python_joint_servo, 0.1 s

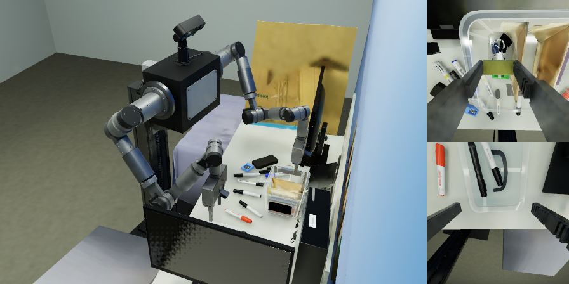R joints 133 -86 -108 -104 25 142 18, 381 -236 179, 1 0 -100, 21 -98 0, 91. L joints -122 -109 116 -81 2 119 -44, 540 209 150, 0 1 -100, 21 -98 -1, 37. Torso joints 666. Base. Camera 981 -1209 1285, -44 70 -56, 85 53 0
right.servo_j([2.325, -1.499, -1.881, -1.808, 0.430, 2.474, 0.318])
right.gripper.move(0.091)
left.servo_j([-2.133, -1.907, 2.029, -1.415, 0.026, 2.070, -0.761])
left.gripper.move(0.037)
torso.move(0.666)
base.move(0.000, 0.000, 0.000)

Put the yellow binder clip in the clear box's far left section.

right.gripper.move(0.092)
left.servo_j([-2.132, -1.903, 2.024, -1.394, 0.025, 2.035, -0.761])
left.gripper.move(0.000)
